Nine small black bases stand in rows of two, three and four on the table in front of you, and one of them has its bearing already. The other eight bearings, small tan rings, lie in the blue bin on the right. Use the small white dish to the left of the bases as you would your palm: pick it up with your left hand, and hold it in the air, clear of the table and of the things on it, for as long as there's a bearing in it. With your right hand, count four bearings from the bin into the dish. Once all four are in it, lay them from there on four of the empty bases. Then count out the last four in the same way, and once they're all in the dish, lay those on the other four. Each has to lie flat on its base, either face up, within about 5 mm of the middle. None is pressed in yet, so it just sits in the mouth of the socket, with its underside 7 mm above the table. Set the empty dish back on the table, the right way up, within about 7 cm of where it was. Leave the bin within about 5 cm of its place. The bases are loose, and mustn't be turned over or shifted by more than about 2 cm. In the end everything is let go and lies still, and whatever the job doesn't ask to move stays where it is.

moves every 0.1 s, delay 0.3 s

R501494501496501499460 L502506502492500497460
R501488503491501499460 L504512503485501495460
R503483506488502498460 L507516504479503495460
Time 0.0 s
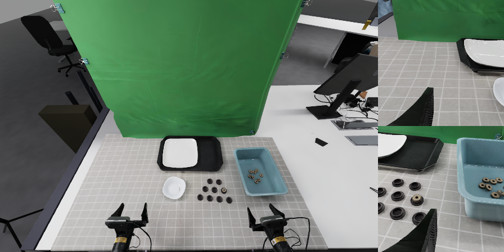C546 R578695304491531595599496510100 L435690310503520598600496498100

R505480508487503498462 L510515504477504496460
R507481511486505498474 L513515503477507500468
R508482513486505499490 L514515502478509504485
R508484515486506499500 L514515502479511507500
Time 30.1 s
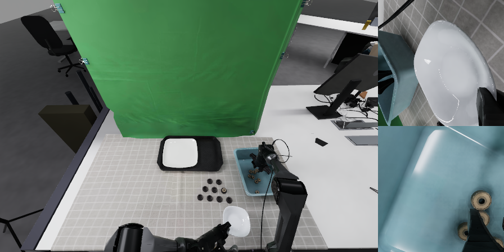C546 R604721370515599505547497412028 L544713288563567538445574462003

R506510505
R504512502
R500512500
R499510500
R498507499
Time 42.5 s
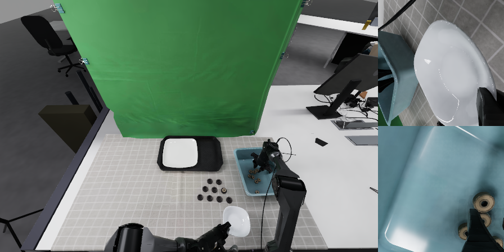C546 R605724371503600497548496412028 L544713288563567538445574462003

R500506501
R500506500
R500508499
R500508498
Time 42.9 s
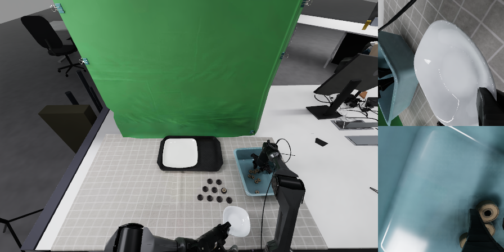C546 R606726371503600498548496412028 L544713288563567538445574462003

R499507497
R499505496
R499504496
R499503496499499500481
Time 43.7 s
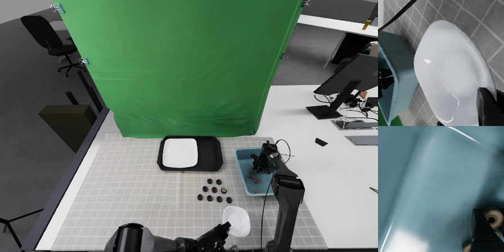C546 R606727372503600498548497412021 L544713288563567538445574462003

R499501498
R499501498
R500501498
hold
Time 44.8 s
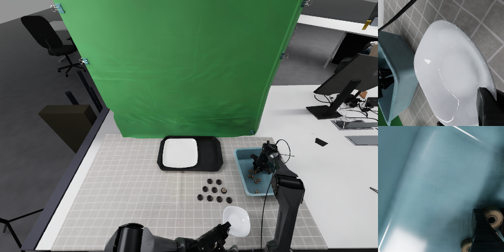C546 R605727370502600496550496413021 L544713288563567538445574462003

R476469474501485499490
R474474472501485499490
R474476472501486499490
R474477470501486499490
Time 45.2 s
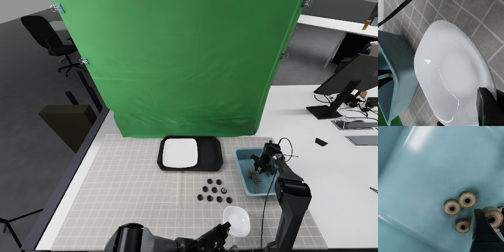C546 R600716362503600498563497422020 L544713288563567538445574462003

R480481480501490500490
R480481480502489499490
R478480476502488499490
R475479470502487499490
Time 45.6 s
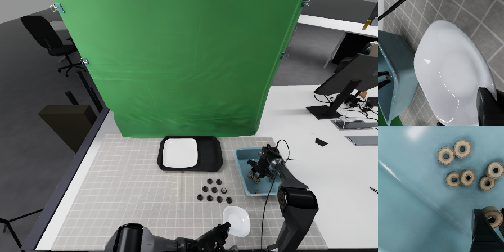C546 R592710352503600498573496432020 L544713288563567538445574462003

R480482478503490499490
R481482478503490499490
R479482475504489499490
R476480471505487499490
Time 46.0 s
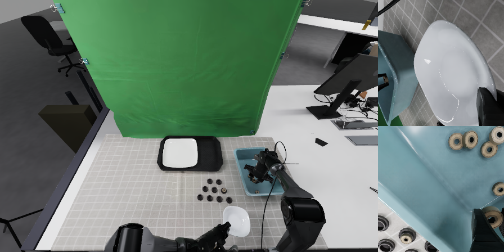C546 R585706343503600499581497441020 L544713288563567538445574462003

R481483478504489499490
R481484478505489500490
R479485474505489500490
R475485469505487500490
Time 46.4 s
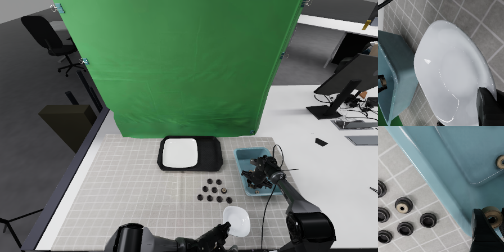C546 R578702334502600502587499451020 L544713288563567538445574462003

R480487478505490500490
R480490477504490500490
R478492473504490500490
R475493468504488500490
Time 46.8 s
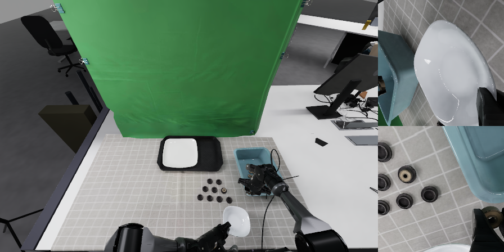C546 R571698324501600505593501462020 L544713288563567538445574462003

R481493476503491500490
R481495477503491500490
R479497474502490500490
R476498469502489500490
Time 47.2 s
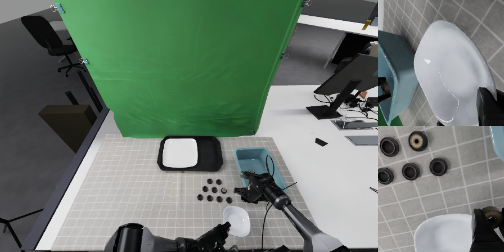C546 R563697314499600507597503474020 L544713288563567538445574462003

R482497476502492500490
R485498480502492500490
R487499483502492500490
R487499484502492500490
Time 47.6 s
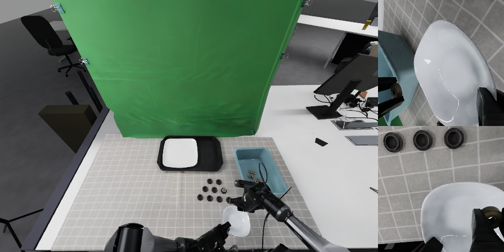C546 R556698305498600507599503485020 L544713288563567538445574462003

R489498487502493500490
R490497491502494500490
R493497494502495500490
R496496498503498500490
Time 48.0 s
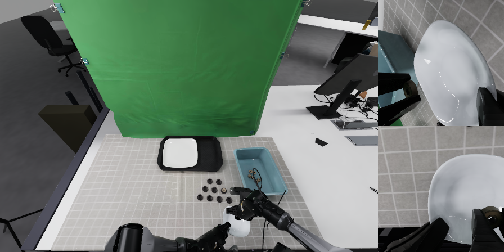C546 R552699298498600506600503494020 L544713288563567538445574462003

R498496501
R500498504501500499490
R500501505500500498490
R501503505498499497490
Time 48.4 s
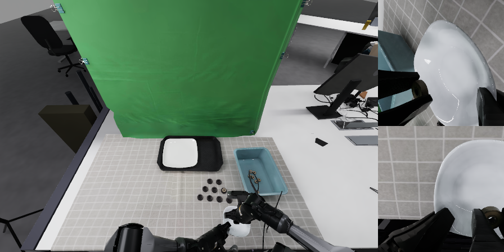C546 R551699296498600506600502497020 L544713288563567538445574462003

R501505506498499496490
R501504507498499496490
R499501507
R499498507
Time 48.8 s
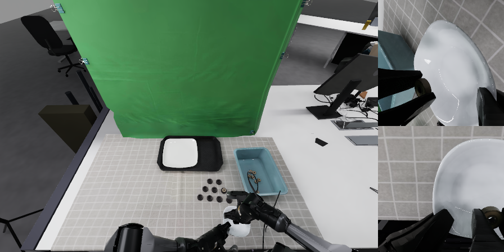C546 R551701296501600503600499498020 L544713288563567538445574462003

R498496506
R498495506
R498495506
R498495507
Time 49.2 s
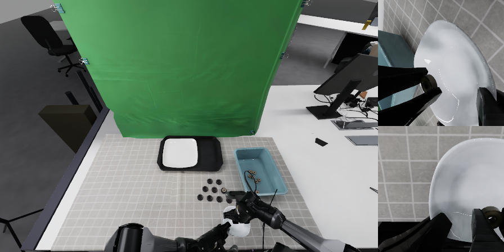C546 R551703296503600501600497498021 L544713288563567538445574462003

R498496506
R499497504
R500498501
hold
hold
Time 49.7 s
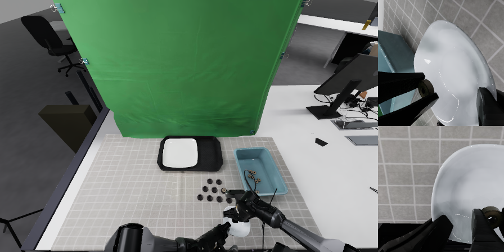C546 R551702298502600503600498498021 L544713288563567538445574462003

hold
hold
R499506507
R498511513499501501490
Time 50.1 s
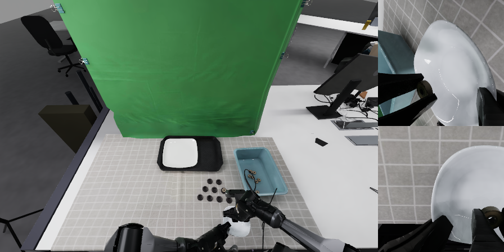C546 R551702298503600503600497498021 L544713288563567538445574462003

R497523513
R496533510
R497531504
R499526500
R499516499
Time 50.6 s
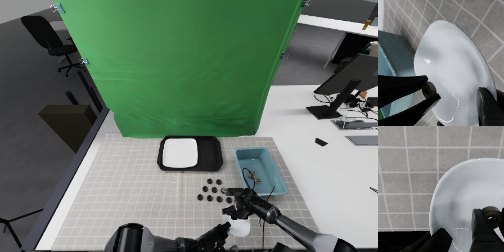C546 R551707301503600502600497498021 L544713288563567538445574462003

R499511498
R500508498499500500514
R500506497498500500509
R500505497
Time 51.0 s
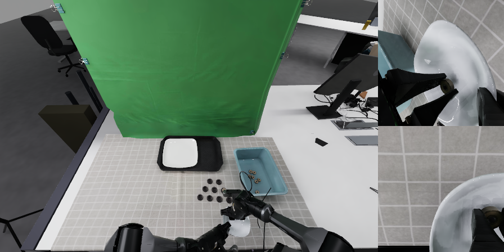C546 R550713302503600502600497498021 L544713288563567538445574462003

R500504497
R500503497
R500503498
R500503498
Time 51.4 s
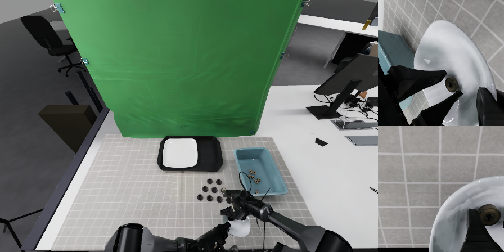C546 R550713302504600502600496498029 L544713288563567538445574462003

R500496498
R500488498
R506477505500492500500
R509466512501483501500
R516466522502479501500
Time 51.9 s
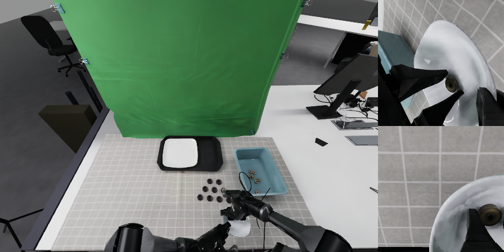C546 R550714301504600500600496498029 L544713288563567538445574462003

R521471527502478501500
R521478526501481501500
R522482528502482501500
R524486530503483501500
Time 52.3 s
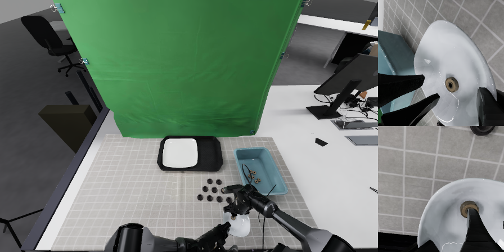C546 R555705307503600501599497516029 L544713288563567538445574462003

R526487533503483501500
R517491523502488500500
R517493523502487500500
R521495527502486500500
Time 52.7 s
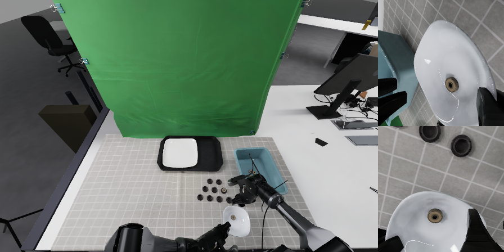C546 R563701317501600504594498534029 L544713288563567538445574462003

R526495533502483499500
R518495524502488499500
R517497525501488499500
R520500529501486499500
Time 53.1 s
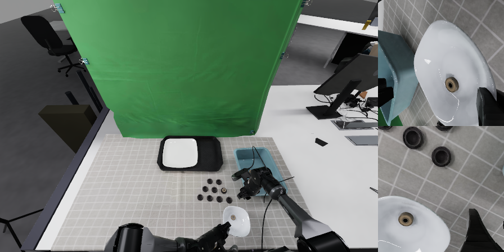C546 R570700325500600505588497548029 L544713288563567538445574462003

R526501534500483499500
R518500524501488499500
R518502524500488500500
R520505527500487500500
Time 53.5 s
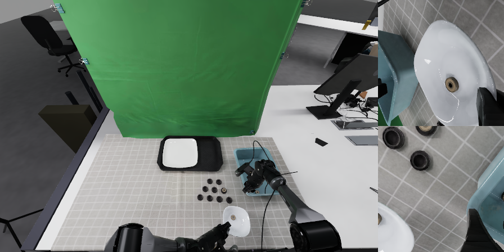C546 R576701333500600505580497560029 L544713288563567538445574462003

R525508533500484500500
R517505524500488500500
R517506524500488500500
R519508527500486500500
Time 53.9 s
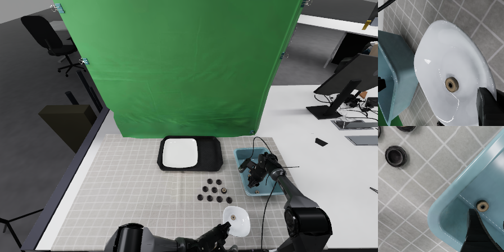C546 R583704341500600503570498571029 L544713288563567538445574462003

R523511532500484500500
R516507522501488500500
R516508522501488500500
R518510526501486500500
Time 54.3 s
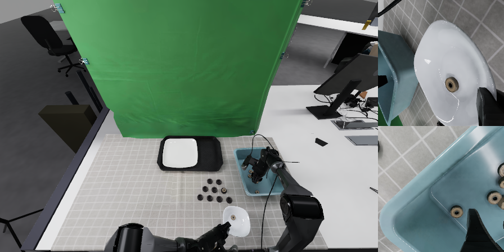C546 R590709349499600502559499581029 L544713288563567538445574462003

R521512530501485500500
R516509523501489500500
R513507519502489500500
R511505517502489500500
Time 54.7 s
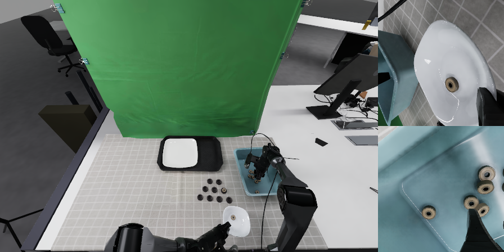C546 R596714357499600501546500589029 L544713288563567538445574462003

R511504517502489500500
R510503516502490500500
R508502514502492500500
R505500510502494500500
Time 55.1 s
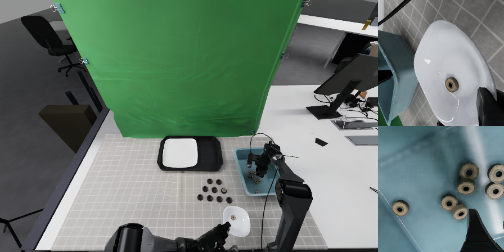C546 R600718362498600501535500594029 L544713288563567538445574462003

R503497507501497500500
R501495505
R500494504
R500495502
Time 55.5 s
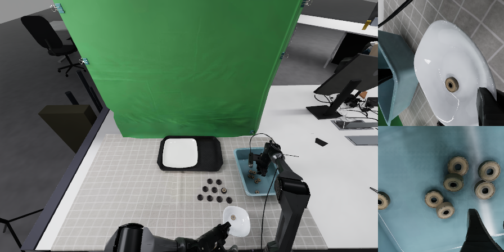C546 R602720364498600501528499596029 L544713288563567538445574462003

R499495501
R499495501
R499499501
R498503501
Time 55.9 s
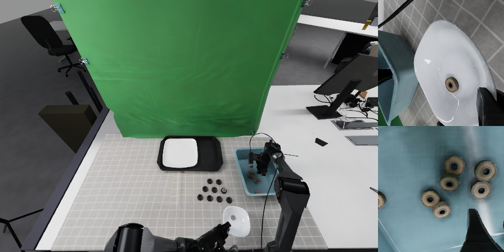C546 R602720365498600502528499596029 L544713288563567538445574462003

R497506501499500500500
R496509501
R496509501
R496506502
R497504502
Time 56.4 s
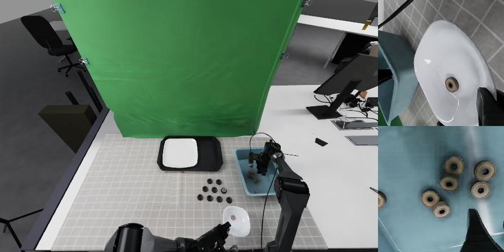C546 R602720365498600501528500596029 L544713288563567538445574462003

R497503501
R497503501
R497503502
R497503501
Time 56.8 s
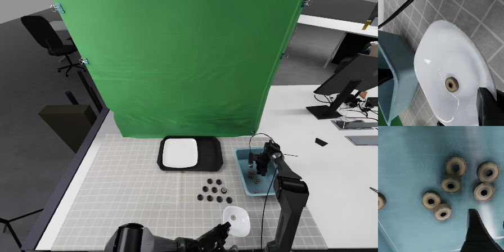C546 R602721365498600500528500596029 L544713288563567538445574462003

R498503500
R499502499
R500501498
hold
hold
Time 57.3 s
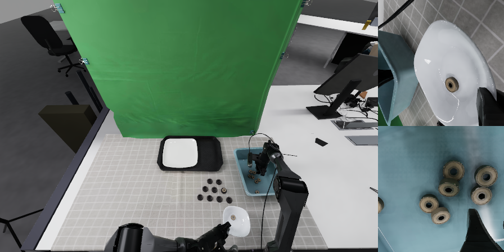C546 R601722365498600501528500596029 L544713288563567538445574462003

hold
hold
R496500500500508500500
R492500500499515500500
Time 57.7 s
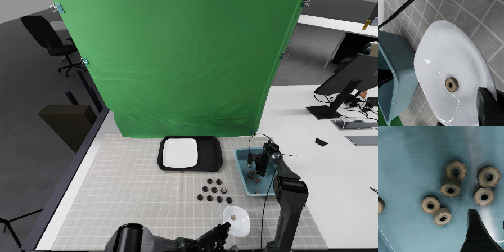C546 R601722365498600500528500596029 L544713288563567538445574462003

R492504501500521500500
R494509501500522500500
R497513500500515500500
R499515500500508500500
R500513500
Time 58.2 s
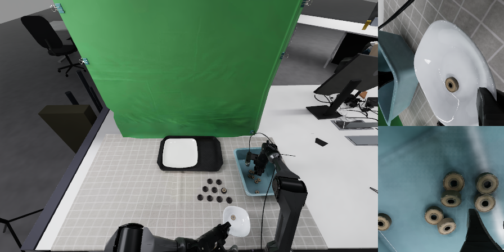C546 R599723365498600500546501589029 L544713288563567538445574462003

R500510501
R500506501
R500504501
R500502500
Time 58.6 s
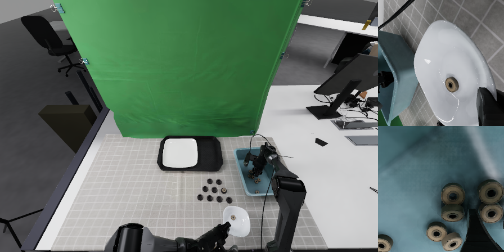C546 R599727365499600500552501586029 L544713288563567538445574462003

hold
R499501500500500500480
R499501500500500500480
R500501500500500500489
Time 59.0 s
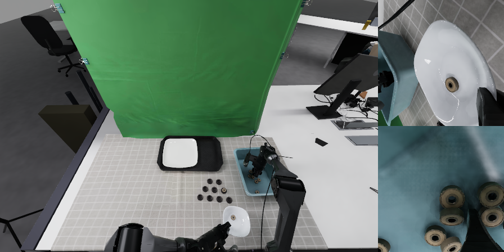C546 R599728365499600500552500586029 L544713288563567538445574462003

R500501500500500500490
R500500500500500500490
R500493500
R500486500
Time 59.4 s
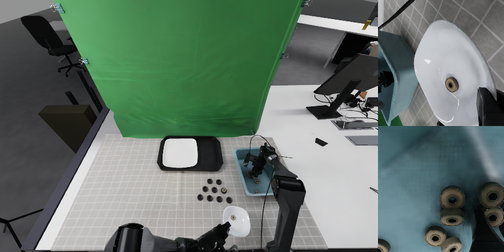C546 R599728365499600500552500585021 L544713288563567538445574462003

R497474496500508500490
R494462492501516500490
R487452482503523499490
R482450472504525499490
R475454459503526500490
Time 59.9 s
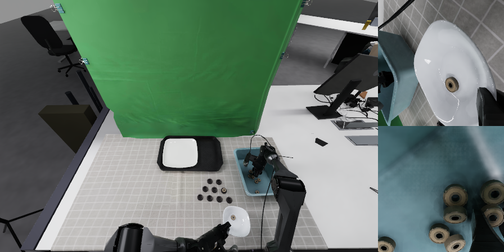C546 R598724364499600500558501582021 L544713288563567538445574462003

R472458453502526501490
R473466454502523501490
R475473458501520501490
R477479461501518501490
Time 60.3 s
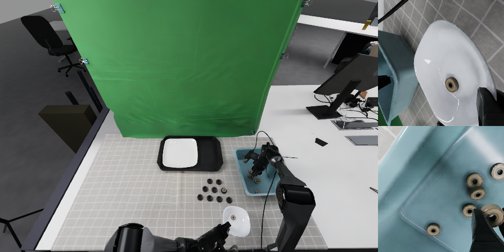C546 R591709354500600504578497562021 L544713288563567538445574462003

R485485474501512500490
R485489473500512500490
R483491469500513500490
R479491463499516501490
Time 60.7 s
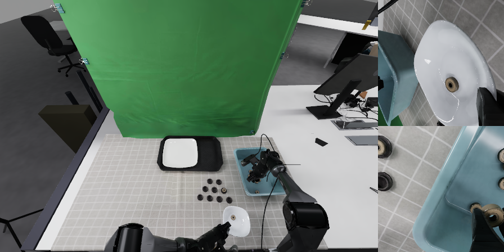C546 R583702342500600506589497545021 L544713288563567538445574462003

R485492473500512501490
R485495473499512500490
R483498469499513500490
R479500463498516500490
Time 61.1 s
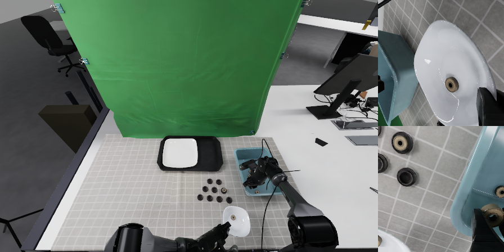C546 R577701332501600505595498531020 L544713288563567538445574462003

R486499473499512500490
R486500474499513500490
R484501470499513499490
R480502464498516499490
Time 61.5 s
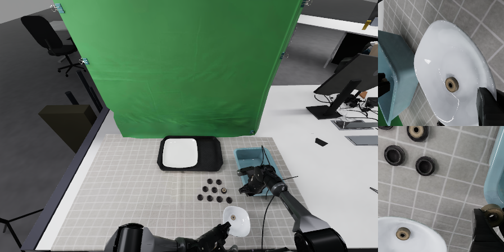C546 R571701322501600503598499517020 L544713288563567538445574462003

R486501474499512499490
R487501475500513499490
R484502471501513499490
R482503467501515499490
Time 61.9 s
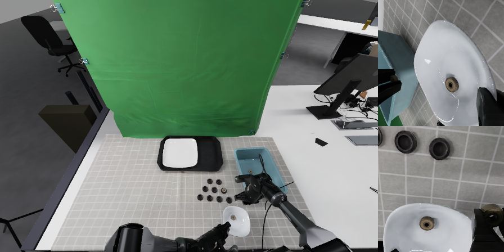C546 R565703313501600500600499503020 L544713288563567538445574462003

R487502476501512500490
R489502480501512500490
R490501483502511500490
R490501484502512500490
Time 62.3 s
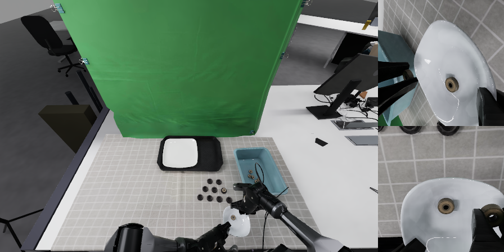C546 R560704303503600498599497489020 L544713288563567538445574462003

R492501487502511500490
R494500490502509500490
R496499493502506500490
R499499497502503499490
